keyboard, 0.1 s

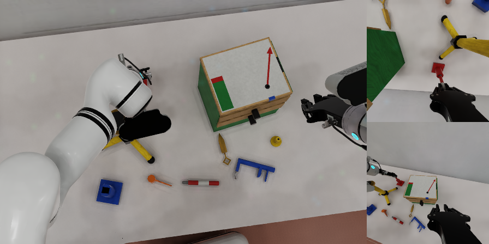R 255 704 232, -19 85 50, 93 -1 36, 20. L -122 827 341, -9 89 45, -98 1 -22, 13. Camera 935, 0 97 26, 100 0 0

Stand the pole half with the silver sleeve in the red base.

L> f2 x13
